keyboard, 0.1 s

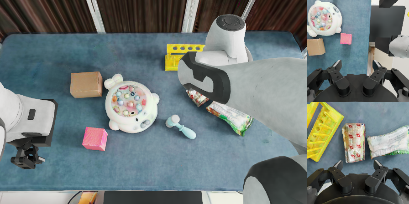R 186 749 399, 0 100 0, 57 -1 -82, 85. L -280 560 140, -2 100 -1, 1 -1 -100, 85. Camera 862, 0 91 41, 100 1 0

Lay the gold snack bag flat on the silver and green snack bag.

R> f1 w2 q1
